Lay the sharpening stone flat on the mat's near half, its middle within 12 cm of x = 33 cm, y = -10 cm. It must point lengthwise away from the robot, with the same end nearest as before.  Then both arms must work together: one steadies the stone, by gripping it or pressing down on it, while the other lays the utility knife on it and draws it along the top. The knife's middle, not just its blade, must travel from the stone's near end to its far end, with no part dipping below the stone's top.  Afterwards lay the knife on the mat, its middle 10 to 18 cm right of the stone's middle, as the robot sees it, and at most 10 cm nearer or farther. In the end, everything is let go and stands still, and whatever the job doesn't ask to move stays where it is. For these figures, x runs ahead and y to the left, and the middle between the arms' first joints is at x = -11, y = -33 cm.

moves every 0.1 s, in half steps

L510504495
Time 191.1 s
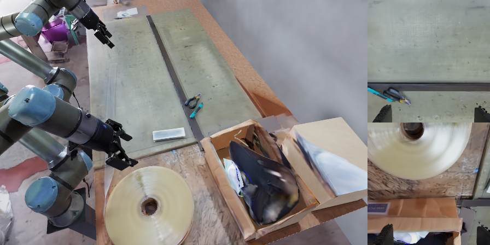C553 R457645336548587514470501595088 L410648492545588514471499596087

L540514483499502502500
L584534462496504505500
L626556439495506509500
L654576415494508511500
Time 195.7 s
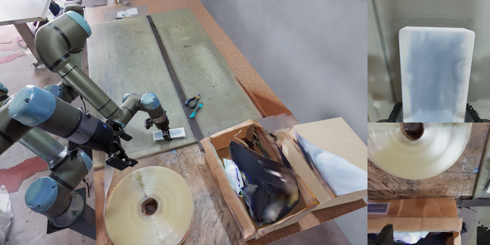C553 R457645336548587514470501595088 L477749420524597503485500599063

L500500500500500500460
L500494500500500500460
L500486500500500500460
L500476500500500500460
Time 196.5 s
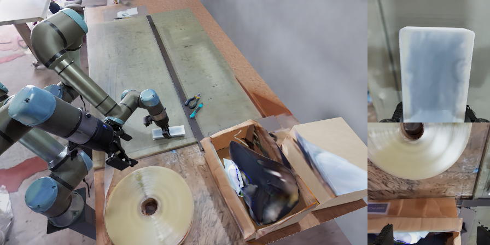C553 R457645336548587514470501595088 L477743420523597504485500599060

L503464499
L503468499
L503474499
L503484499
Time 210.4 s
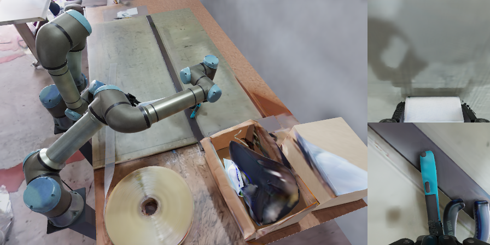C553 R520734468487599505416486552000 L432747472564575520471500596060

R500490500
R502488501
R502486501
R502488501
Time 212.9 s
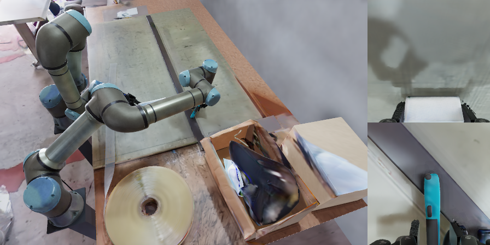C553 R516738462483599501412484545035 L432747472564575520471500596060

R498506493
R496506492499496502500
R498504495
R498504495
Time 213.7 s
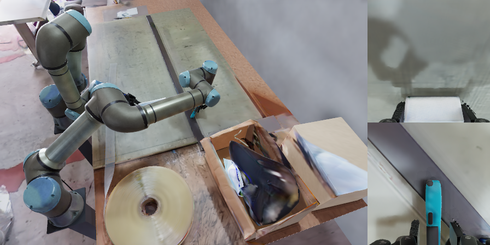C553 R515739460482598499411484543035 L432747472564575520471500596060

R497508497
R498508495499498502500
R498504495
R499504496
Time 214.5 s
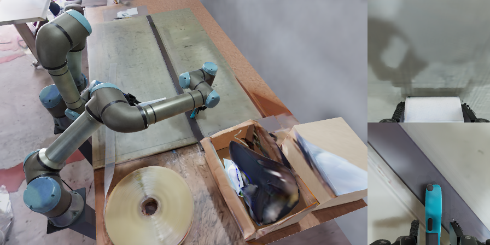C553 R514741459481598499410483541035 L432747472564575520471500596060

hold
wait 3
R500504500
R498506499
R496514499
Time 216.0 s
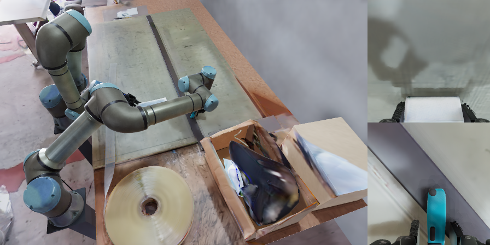C553 R513746459481598499410483541035 L432747472564575520471500596060

hold
R497500501500498500465
R499500502500498500465
R499500502500498500465
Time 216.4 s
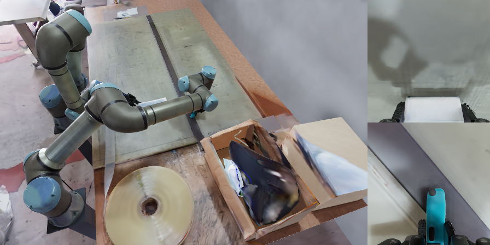C553 R513746459481598499410483540020 L432747472564575520471500596060

R500500500500500500480
R499500496500500500481
R501498492500500500481
R504494489500500500481
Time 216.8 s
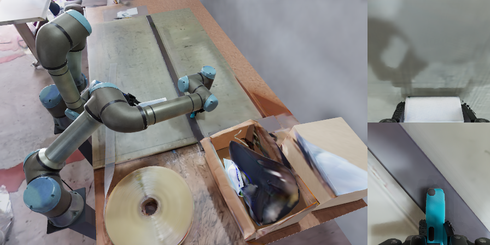C553 R513746458481598498410483540019 L432747472564575520471500596060

R508496484
R508496484
R505496487
R506496489
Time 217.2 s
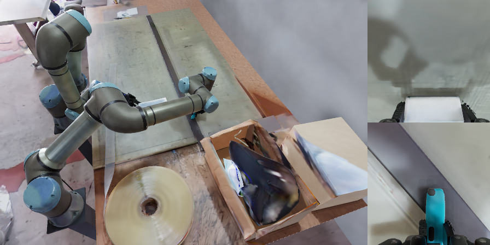C553 R514746456481598498410483540019 L432747472564575520471500596060

R506496489
R507496488
R505496487
R506498489
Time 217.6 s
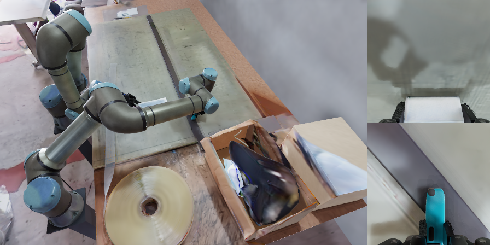C553 R514746454481598498410483540019 L432747472564575520471500596060

R505498491
R505496493
R505496493
R505496493
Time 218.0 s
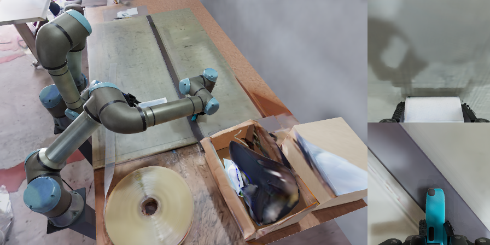C553 R515746453481598498410483540019 L432747472564575520471500596060

R505498491
R503498491
R505496493
R505496493
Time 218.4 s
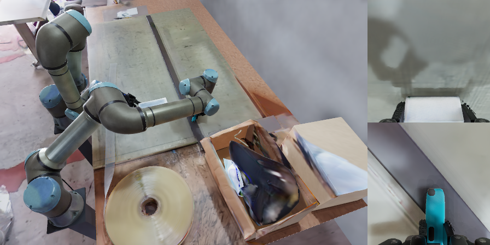C553 R515746452481598498410483540019 L432747472564575520471500596060

R505496493
R505496493
R505498493
R505498493
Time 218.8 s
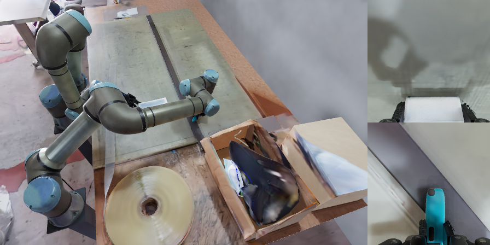C553 R515746451481598498410483540019 L432747472564575520471500596060

R505500493
R505498493
R504498495
R501498496
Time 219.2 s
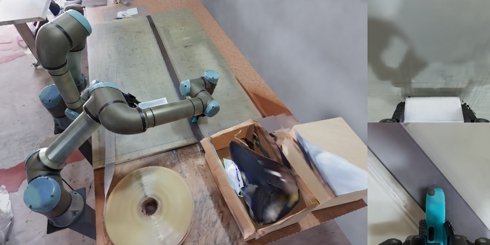C553 R515746450481598498410483540019 L432747472564575520471500596060

hold
hold
hold
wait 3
R502498501500500500514
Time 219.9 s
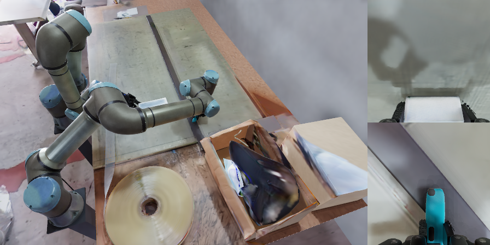C553 R516746450481598498410483540019 L432747472564575520471500596060

R502498501500500500512
R503498503500500500512
R504502508500500500507
R507502515
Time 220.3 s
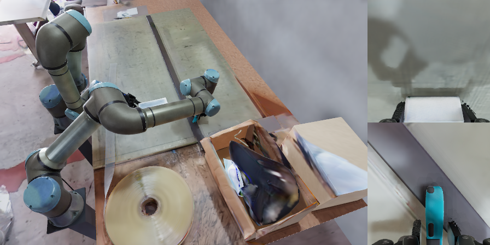C553 R517745451481598499410484540031 L432747472564575520471500596060

R507506522
R507506528503500499500
R507510528505500498500
R507510528507502498500
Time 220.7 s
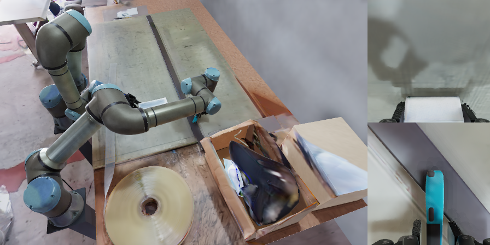C553 R518745455483598501410484540031 L432747472564575520471500596060

R507512528506502500500
R507512528504500499500
R507514528504500499500
R505514521
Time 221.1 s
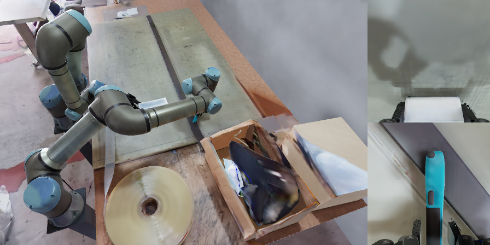C553 R520746460483599504410483540031 L432747472564575520471500596060

R503514516
R499510508
R496508505
R497504503
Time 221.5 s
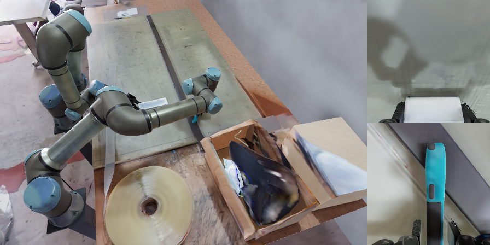C553 R521747461483598505410483540031 L432747472564575520471500596060

R497504503
R497504503500500500469
R497506503500500500469
R497504501500500500470
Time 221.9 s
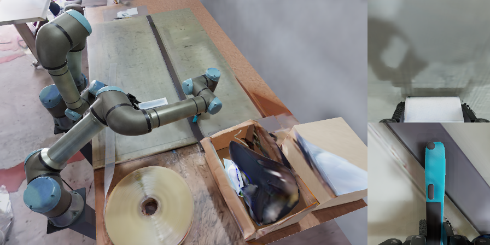C553 R520748461483598505410483541019 L432747472564575520471500596060

R499500502500500500481
R500494500500500500481
R500486500500500500481
R500478500
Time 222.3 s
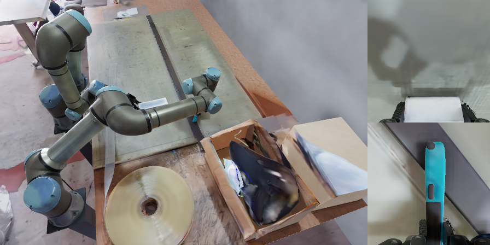C553 R520747461483598504410483541019 L432747472564575520471500596060

R502468501
R502462501
R500462500
R502464501
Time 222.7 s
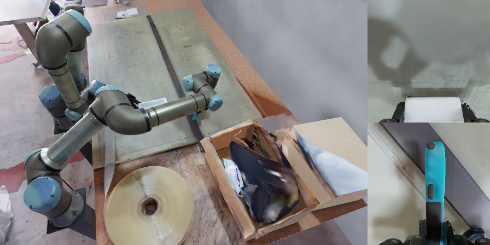C553 R520742461483598504410483541019 L432747472564575520471500596060

R502464501
R502464501
R500464500
R502466501
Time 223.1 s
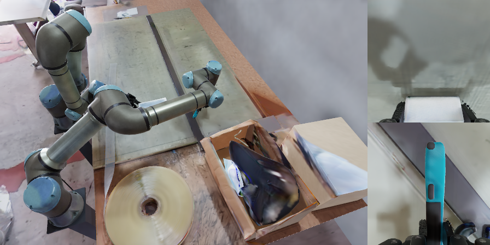C553 R520736461483598504410483541019 L432747472564575520471500596060

R502472501
R502482501
R500488500
R502492501
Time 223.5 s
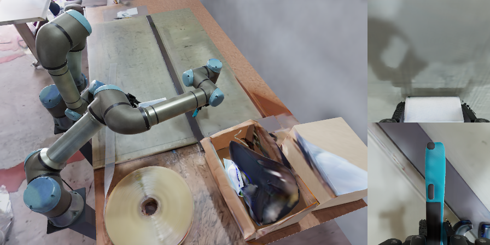C553 R520734461483598504410483541019 L432747472564575520471500596060

R502492501
R502494501
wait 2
R497498503
R486500510499506497490
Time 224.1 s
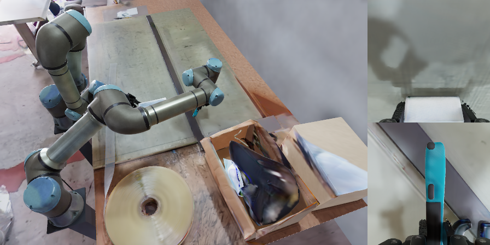C553 R520734461483598505410483541019 L432747472564575520471500596060

R472500520497512497490
R455500530494520494490
R441502538495524492490
R427504544493530489490
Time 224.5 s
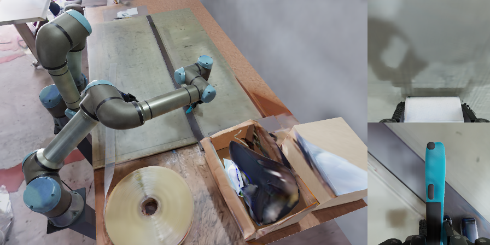C553 R511735467488599503416488553019 L432747472564575520471500596060

R416502544493534489490
R405502544493536489490
R396504541496538488490
R389506536497540486490
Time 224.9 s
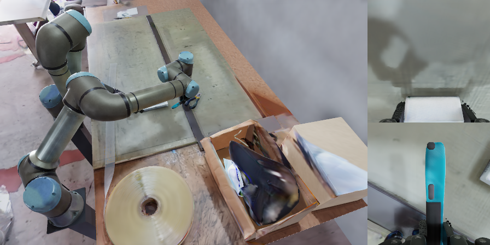C553 R493736475496600501430496571019 L432747472564575520471500596060

R383504528499542485490
R384504522501542485490
R386504514503540486490
R393504508504538489490
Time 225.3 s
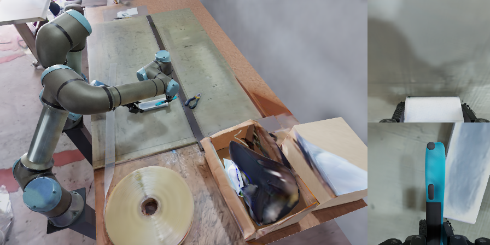C553 R472737479505600502451501587019 L432747472564575520471500596060

R400504500504534489490
R412502496505530491490
R427502495505524491490
R446500495504518495490
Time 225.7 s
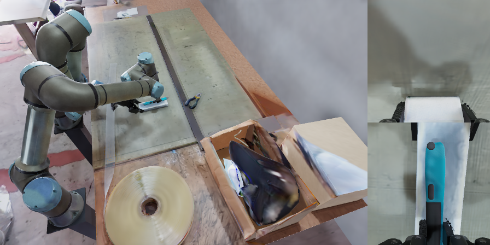C553 R456738478511599503468500595019 L432747472564575520471500596060

R467500497501512496490
R485500499
hold
hold
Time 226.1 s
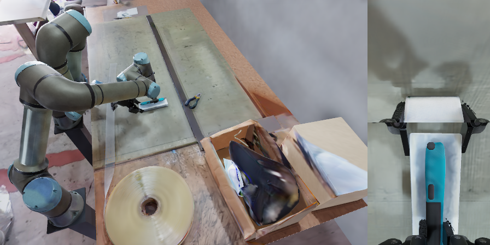C553 R453738478512599503471500596019 L432747472564575520471500596060

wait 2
R494500498
R487502495
R479504494499500504490
R475506493
R470508494498500506490
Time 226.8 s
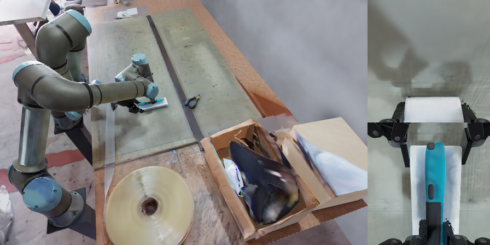C553 R449739477510599502471501596019 L432747472564575520471500596060

R470506494
R470506494500500506490
R469504491
R469504491498500506490
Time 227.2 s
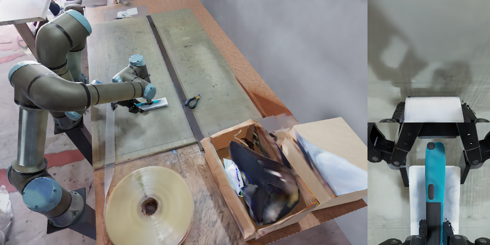C553 R444740475507600502471500596019 L432747472564575520471500596060

R469504491
R471504492499500504490
R471504492501500504490
R471502492
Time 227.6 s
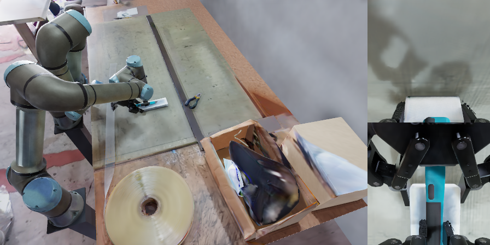C553 R439741474505600501471500596019 L432747472564575520471500596060

R469502491499500504490
R469500491499500504490
R471502492498500506490
R475502493
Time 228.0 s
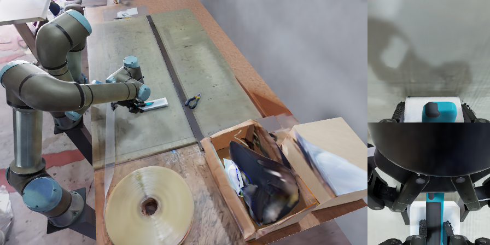C553 R433741472502600501471500596019 L432747472564575520471500596060

R479502494
R487502495499500502490
R494502498499500504490
R498504499
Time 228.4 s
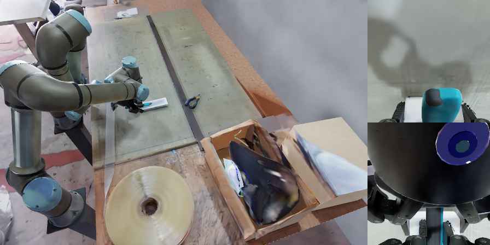C553 R431741471501600500471500596019 L432747472564575520471500596060

R500504500498500506490
R500508500
R500508500498500506490
R506506500
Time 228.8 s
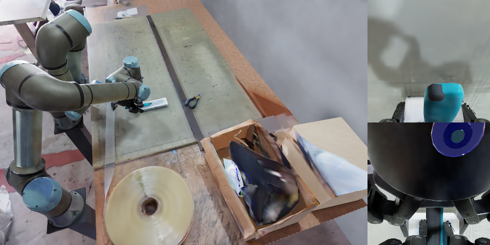C553 R430742472498600499471500596019 L432747472564575520471500596060

R514504503
R524504504499500504490
R527504508
R531504507
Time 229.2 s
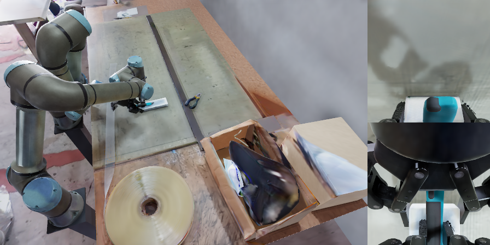C553 R434742473497600499471500596019 L432747472564575520471500596060

R531504509499500504490
R531504507
R531504509498500506490
R531504507500500500490
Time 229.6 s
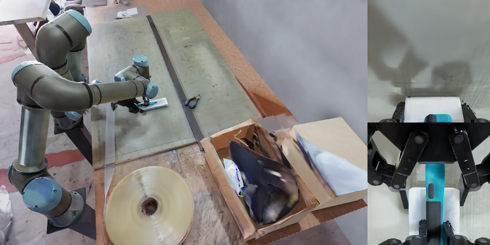C553 R440742474495600498471500596019 L432747472564575520471500596060

R533504508501500496490
R531504507505500487490
R533504508505500481490
R531504507504500482490
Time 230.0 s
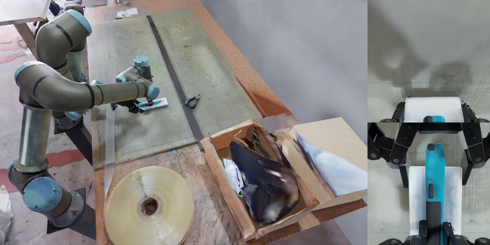C553 R446742476503600501471500596019 L432747472564575520471500596060

R530498511503500486490
R529500508503500492490
R533504510
R531504509
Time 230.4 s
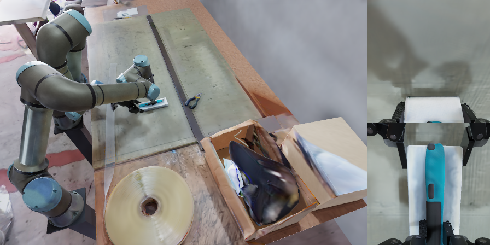C553 R451742478508600502471500596019 L432747472564575520471500596060

R533504510501500498490
R531504507
R533504508501500496490
R533504508
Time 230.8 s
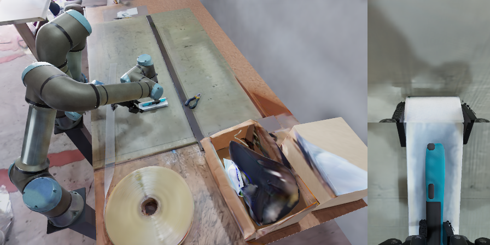C553 R456742479510599503471500596019 L432747472564575520471500596060

R531504507499500496490
R533504508
R531504507501502496490
R533504508
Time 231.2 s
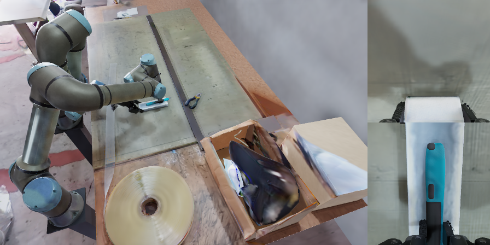C553 R462742481512599504471500596019 L432747472564575520471500596060

R531504507501500496490
R533504508
R531504507
R533504508501502498490
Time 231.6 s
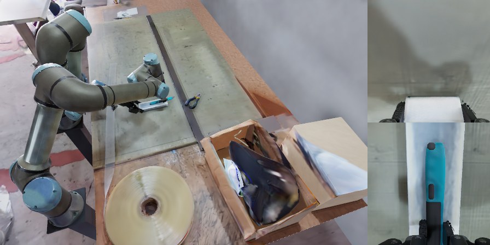C553 R467741483514599504471500596019 L432747472564575520471500596060

R531506507
R522506504
R519504505501500498490
R519504505
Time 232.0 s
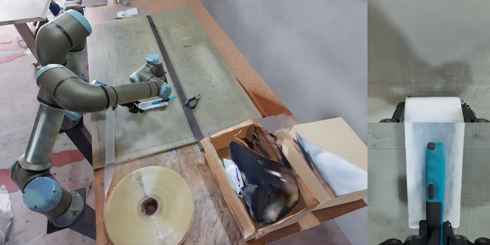C553 R471742484515599505471500596019 L432747472564575520471500596060

R521504506
R522504504499500497490
R520506503
R522506504
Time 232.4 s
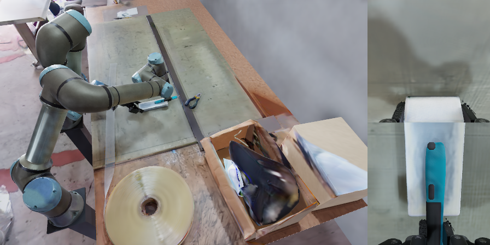C553 R474742485517598505471500596019 L432747472564575520471500596060

R515504501
R513504500
R514504503501500498490
R514504503
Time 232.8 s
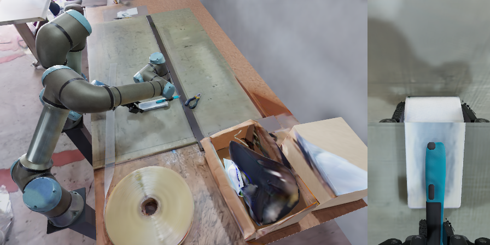C553 R477741486518598505471500596019 L432747472564575520471500596060

R508504501
R504506499
R503500499
R503492499
